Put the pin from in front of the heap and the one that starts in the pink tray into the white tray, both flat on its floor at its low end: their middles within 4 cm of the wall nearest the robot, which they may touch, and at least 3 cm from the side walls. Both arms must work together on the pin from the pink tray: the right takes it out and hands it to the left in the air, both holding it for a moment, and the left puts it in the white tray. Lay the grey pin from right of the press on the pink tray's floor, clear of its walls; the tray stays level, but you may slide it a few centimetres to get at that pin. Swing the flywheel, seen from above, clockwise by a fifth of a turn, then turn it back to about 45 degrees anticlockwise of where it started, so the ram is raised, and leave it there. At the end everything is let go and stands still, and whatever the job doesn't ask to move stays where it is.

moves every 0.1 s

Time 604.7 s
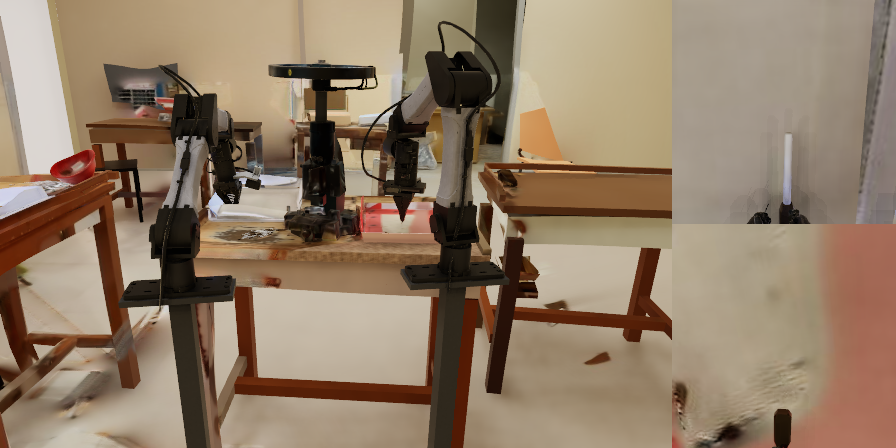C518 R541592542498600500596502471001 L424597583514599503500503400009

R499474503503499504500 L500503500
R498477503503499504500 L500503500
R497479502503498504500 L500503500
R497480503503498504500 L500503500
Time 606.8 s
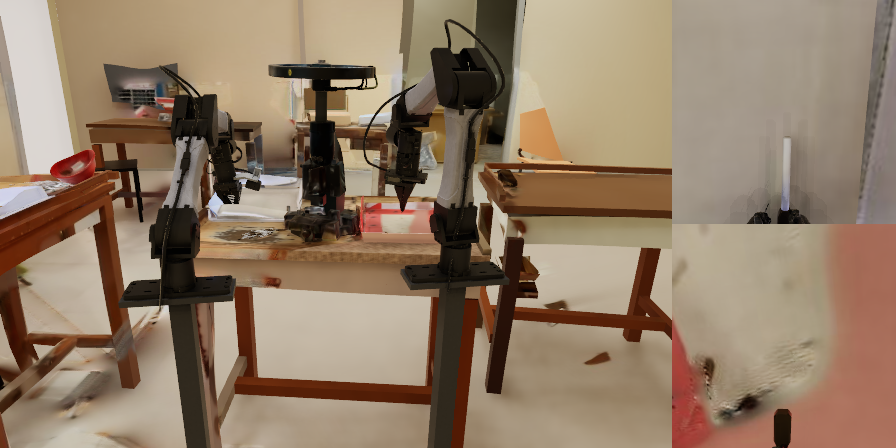C518 R540586543494600503596506472001 L424598583514599502501502400009

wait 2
R498499499 L500498500
R497499499501499502500 L500496500
R494496497502498505500 L500490501
R491495496503497507500 L500483502
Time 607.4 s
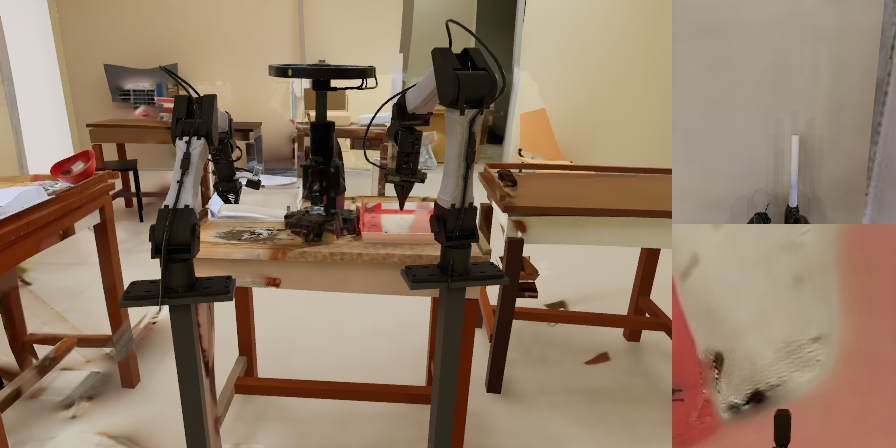C518 R539584543492600505596509473001 L424597584514599504501504400009

R487493493505495511500 L500473500
R484495490505494513500 L500469494497500500500
R481495488506493515500 L500462488495500500500
R479494491507493517500 L501458483493500500500
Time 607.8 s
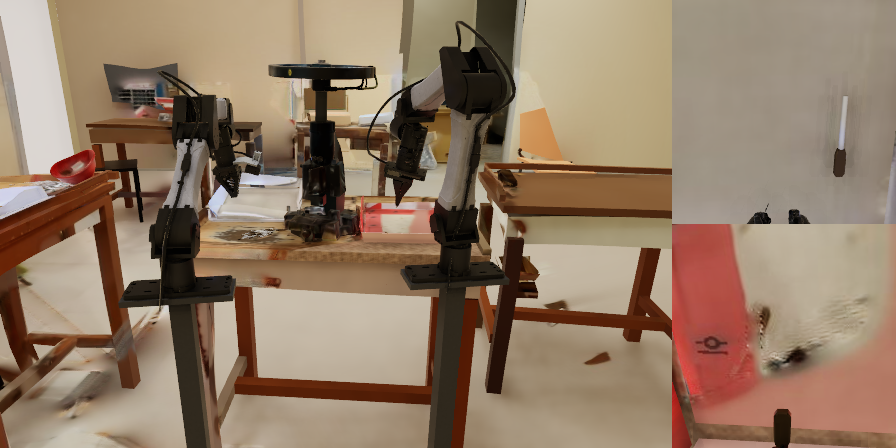C518 R535580539480598508595522479001 L423585588514599509501509400009

R477493492508492518500 L501457474492500500500
R476492494508492519500 L502460463491500500500
R475492494509492520500 L502468440488500500500
R475491495509492520500 L502460427491500500500
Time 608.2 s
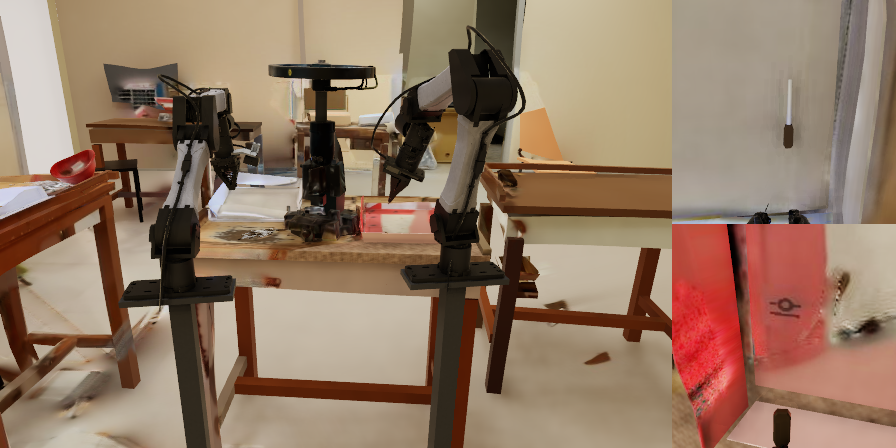C518 R530577535463592513591539487001 L423580578514599499501499400009

R474490495509492520500 L503449428498498498500
R473488496510492520500 L504445443506496497500
R473487495510491521500 L509456459505492493500
R473485494510491521500 L514469465500489489500
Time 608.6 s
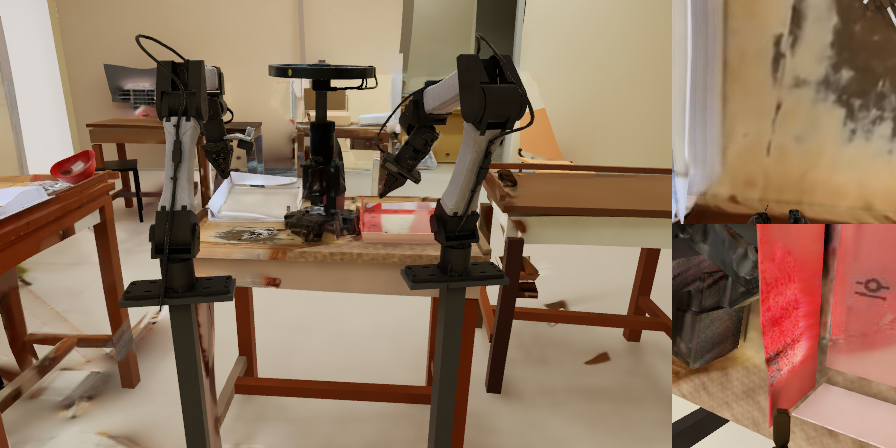C518 R524573532446583517583555496001 L425566560517599498505497400009

R472483494510491521500 L519477470496485485500
R472481494511491521500 L523478468493483483500
R472479494511491521500 L525473467493481481505
R472477493510491521500 L527469464492481480505
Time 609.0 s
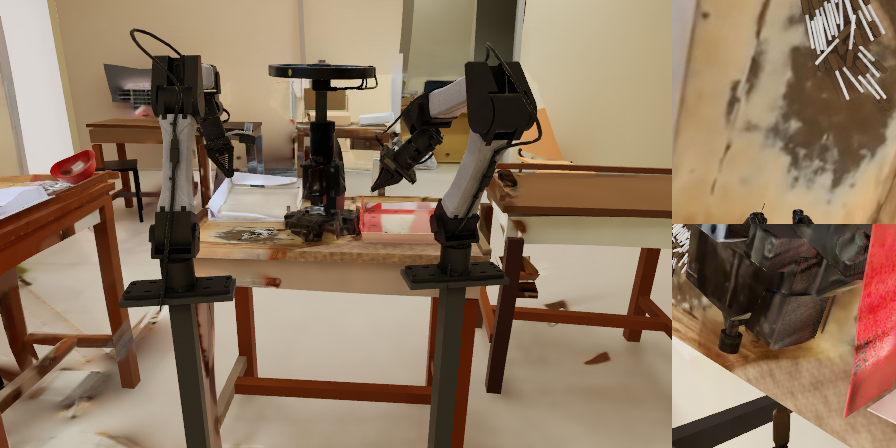C518 R518567529432570520573568507001 L430564554531595495520489403012

R470475492510491522500 L528468462491481479505
R470474491509491522500 L528468461490481479500
R471473490509491522500 L529469461490480479500
R471471491509492522500 L529469462489480478500
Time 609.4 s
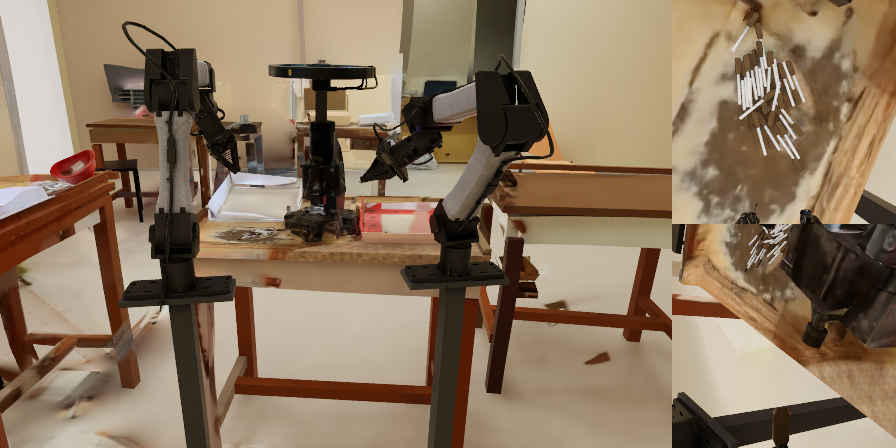C518 R511560525419555519558579518001 L436559545548588494535475410015

R471471491509491522500 L529469463490480478500
R471469491510491522500 L529469466491480478500
R472468491510492523500 L528470467491480478506
R473467491510492523500 L528469471492480478506
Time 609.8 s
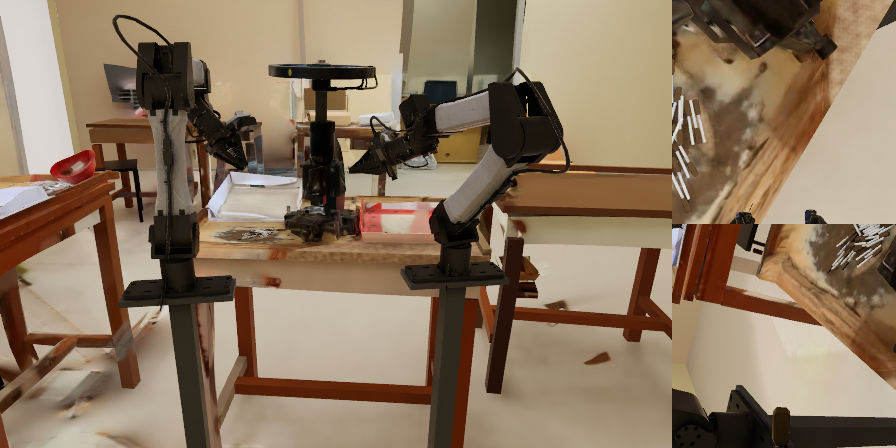C518 R504554521409538516542587528001 L443554535564577495545457422019

R474465491510492523500 L528469473493480478505
R474463491511492523500 L528470474494480478500
R474462490512492523500 L527470474494480478500
R475461489512492523500 L527470475494481478500
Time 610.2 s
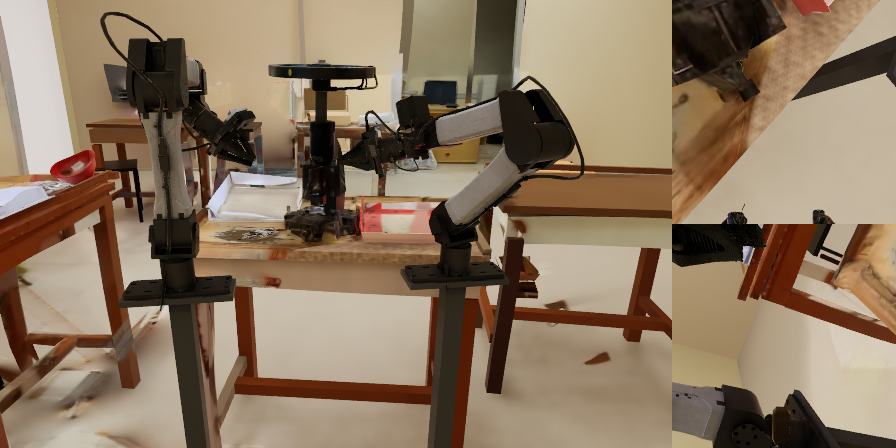C518 R497547517403521511523591535001 L450549527576564502551441437022

R471464491512493521500 L527471477494481478500
R468469493511495519500 L528472477494482478500
R460480498509498515500 L529475478496484481505
R455492503506502511500 L531477479497487482505
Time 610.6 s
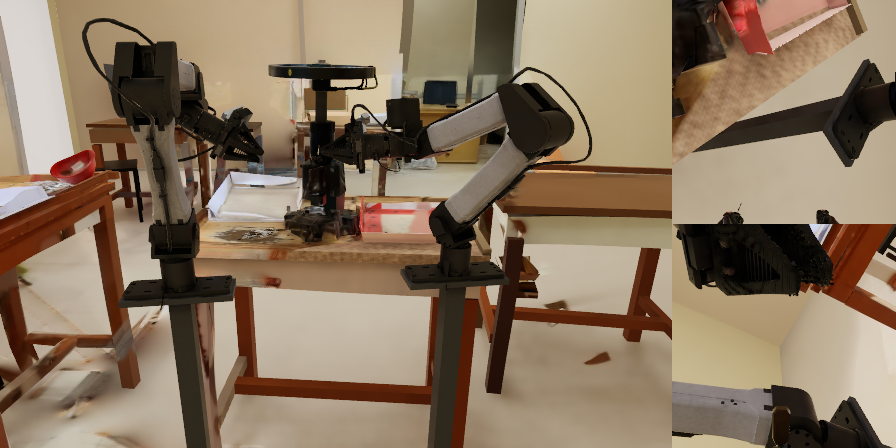C518 R488541513400508502508590543001 L455545520584554512552429453024

R463498506506504509500 L532483481499491486500
R474499509506506508500 L532488484501494489500
R488494510507506510500 L530492487502497492500
R495497507506505509500 L527494491504498494500
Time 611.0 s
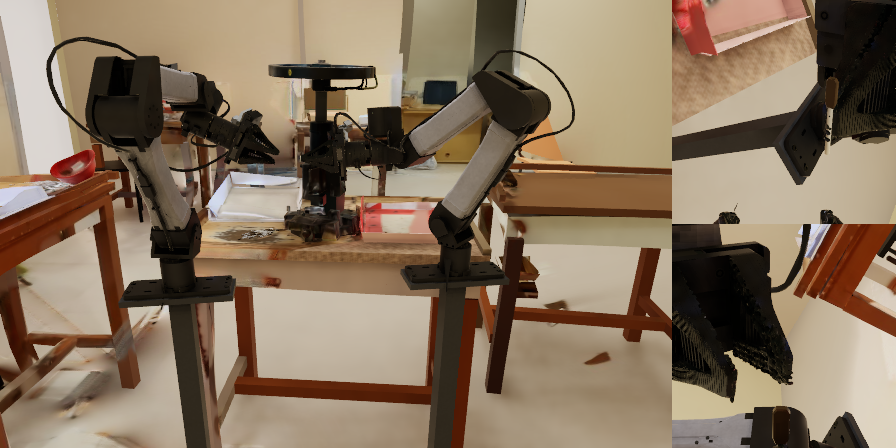C518 R477546514400507503507590543001 L466545512588546514547421460027

R498498504504504507500 L519494497505497497500
R499496502504503506500 L513495500506497498500
R498494502504502506500 L506493502507497499500
R499495501503502505500 L503494502508498499500
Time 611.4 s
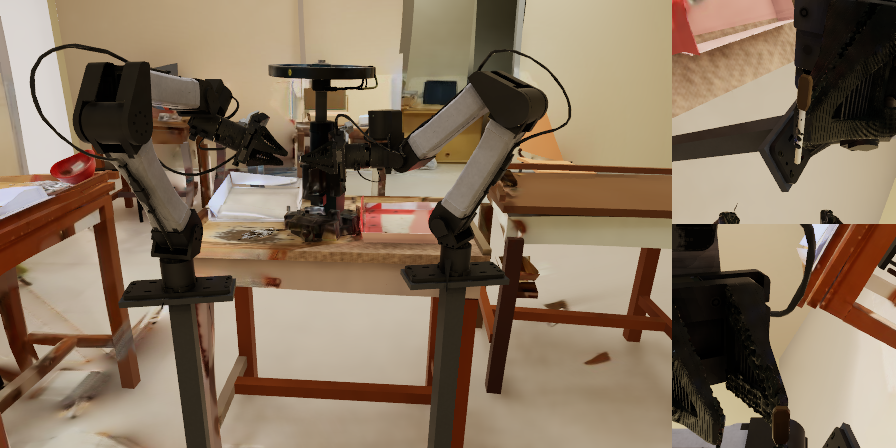C518 R477546514400505505506589545001 L470545511588545515547420463027

R499497501502501504500 L502493501508499499500
R499497500502501504500 L502494499508499499500
R499497500502501504500 L502494498508500500500
R499497501502502504500 L502494498509500500500
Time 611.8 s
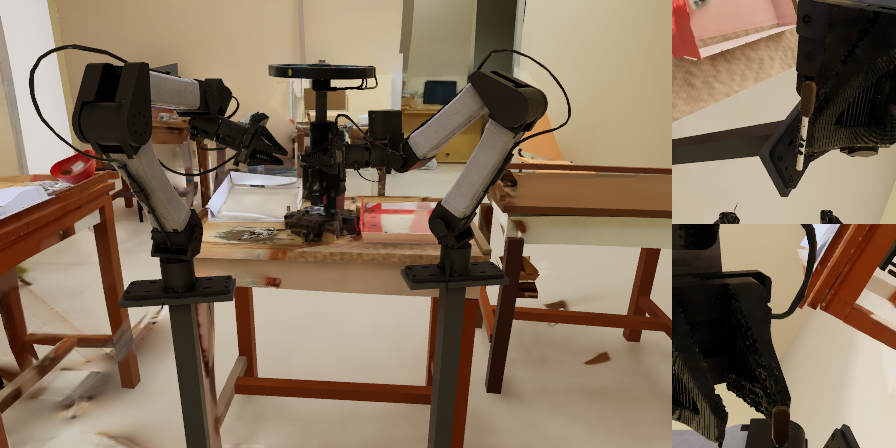C518 R477546514400505505506589545001 L470545511588545516547420464027

R499497501502502504500 L502494498509501500500
R499497500502501504500 L501493498509501500500
R499497500502501504500 L501493498509501499500
R499497500502501504500 L501493498508501499500
R499497500502501504500 L501493498508501499500
R499497500502501504500 L501493498508501499500
R499497500502501504500 L501493498508501499500
R499497500502501504500 L502493500508501499500
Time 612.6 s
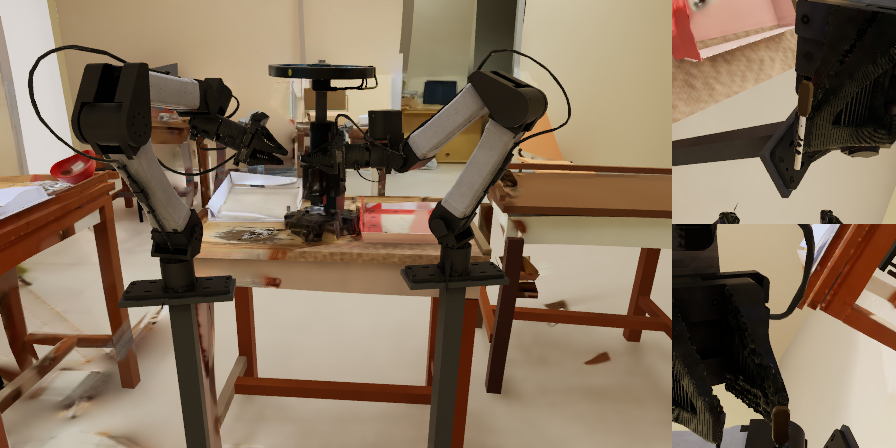C518 R477546514400505505506589545001 L470544511588544517547420463027

R499497500502501504500 L503493501508500499500
R499497500502501504500 L505494506505500500500
R499495500502501504500 L507494510503499500500
R500493501502501503500 L509493516
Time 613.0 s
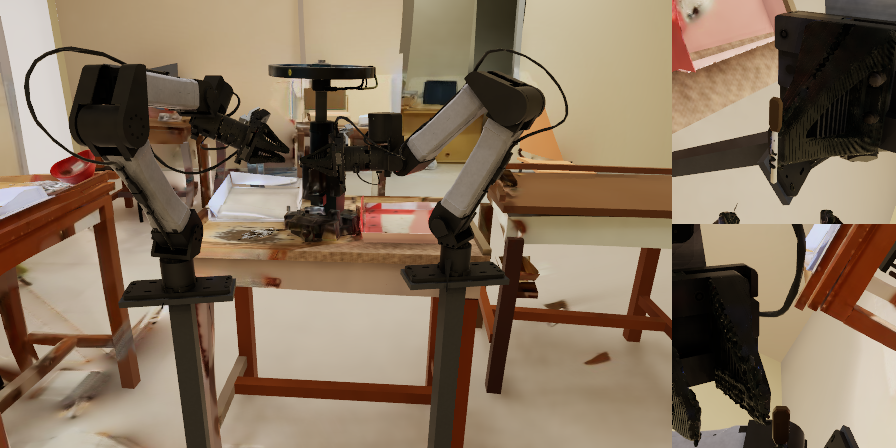C518 R477547514400504505506589545001 L471544512588543517547421460027

R500493501502501503500 L511491521502498500500
R500494501502501503500 L508489519503498499500
R500494501502501503500 L509487517504498499495
R500494500502500502500 L510488516504498499495
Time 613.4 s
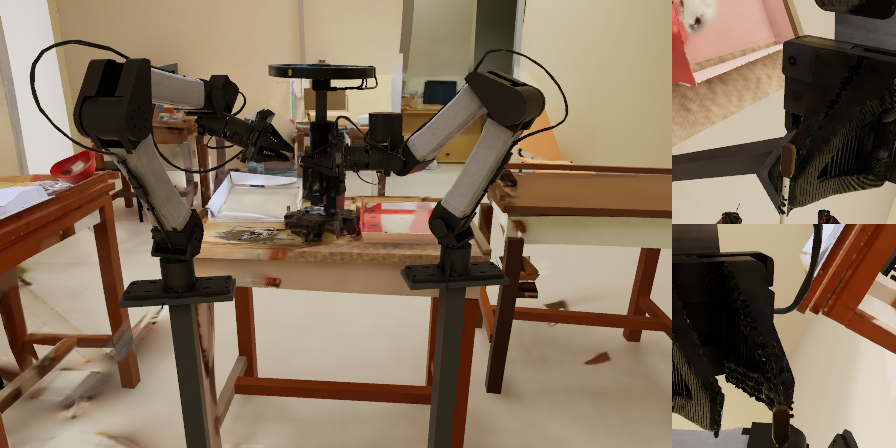C518 R477546514400503506505589545001 L473543516588544518547420462024

R500495500 L509489514504498499500
R500495500 L509492512504498499500
R500495500 L509493510504498500500
R500495500 L510495509504499500500
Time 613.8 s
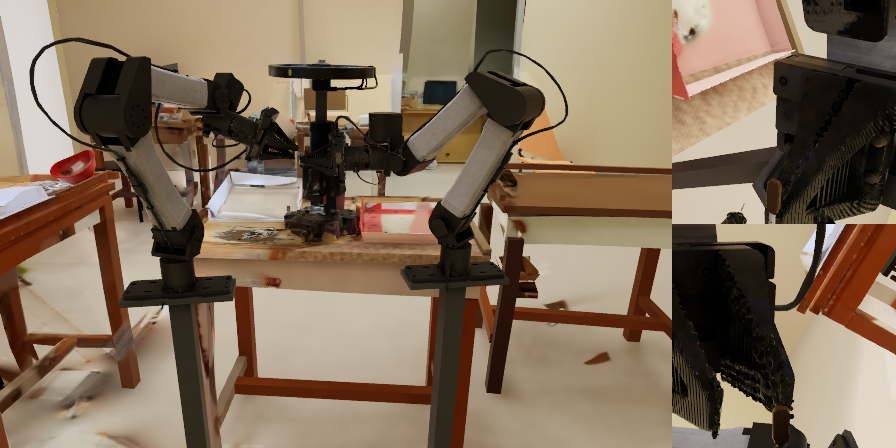C518 R477546515400503506505589545001 L475543517588543518547420462023

R500495500 L510497509504499500500
R500495500 L510498510504499500500
R500495500 L508498509503499500500
R500495500 L506499508
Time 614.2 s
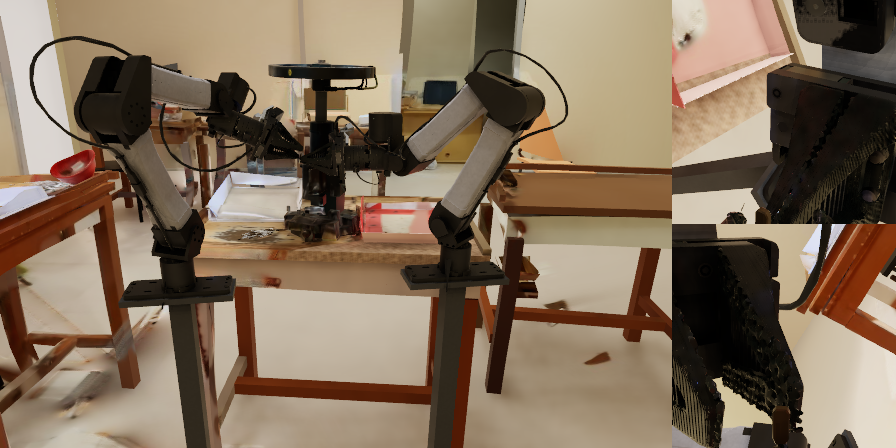C518 R477546515400503506505589545001 L478543518589543518546421461023

R500495500 L505499507502498500500
R500496500 L505499506503499500500
R500496500 L504499505
R500496500 L503500505
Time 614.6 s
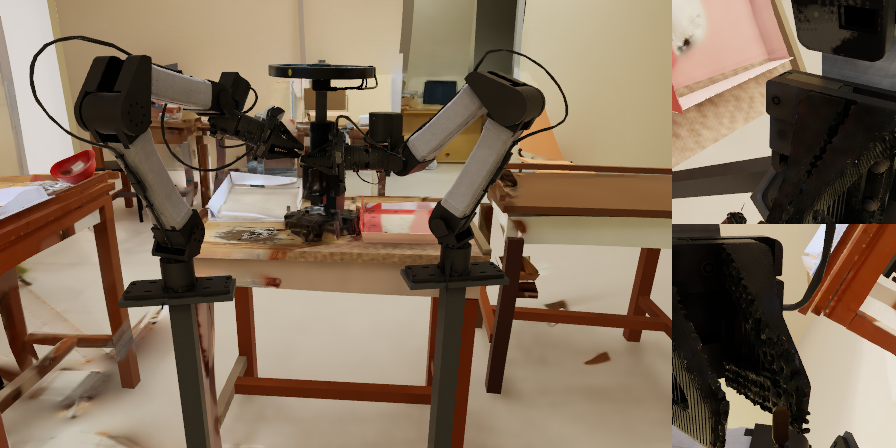C518 R477546515400502506505589545001 L479543519588543519547421461023

R500497500 L502500504
R500497500 L502501504
R500497500 L502501504
R500497500 L502501504
R500497500 L502501504
R500497500 L502501504
R500497500 L502501503
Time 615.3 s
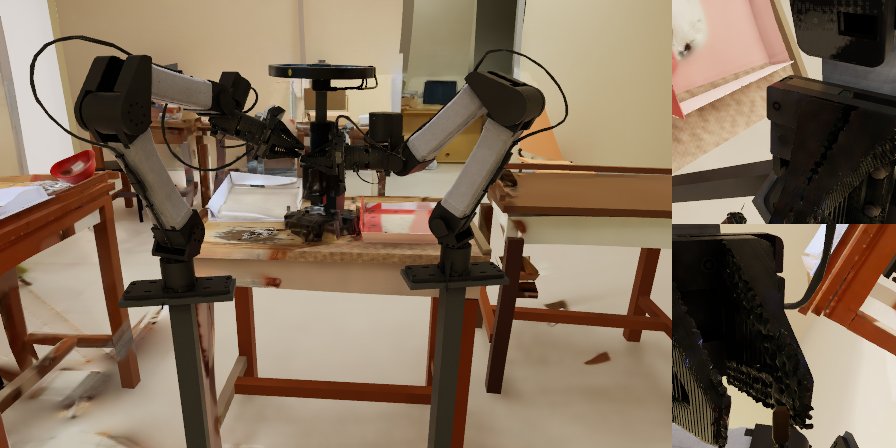C518 R477546515400502506505589545001 L479543519588542520547421460023

R500497500 L501501502
R500498500
R500498500
R500498500
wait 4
L500502500
L499502500
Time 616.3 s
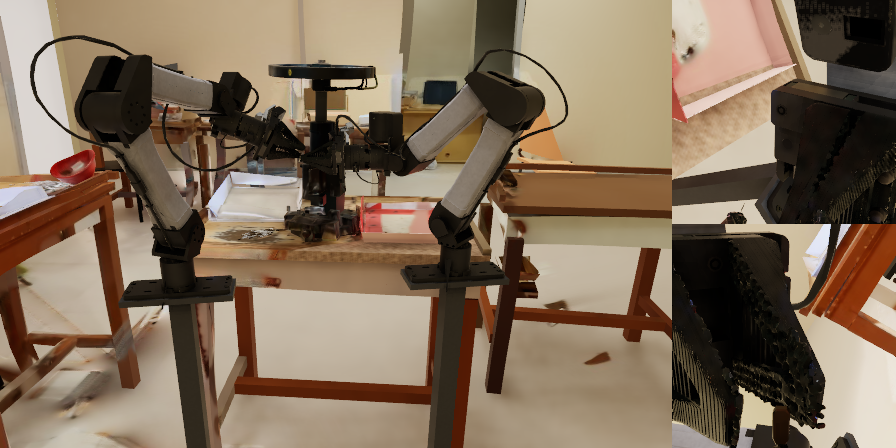C518 R477546515400502506504589546001 L479543520588543520547422460023

L498502500500500500495
L498502499500500500495
L498502499500500500495
L497501500
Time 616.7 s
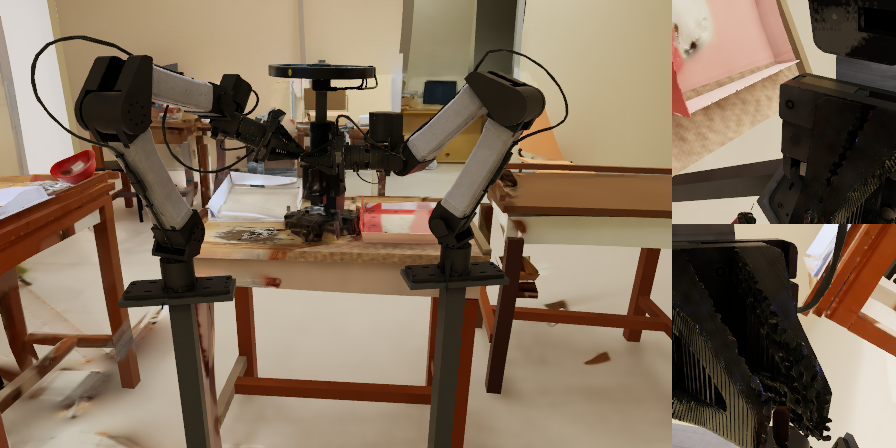C518 R477546514400502506504589546001 L479544520588543520547421460017

L497500500
L497500500
L498499499
L498500498
L498499498
L498499498
L498499499
L498499498
L498499498
L498499498
L498499498
L498499498
L498499498
L498499498
L499499498
L499499498
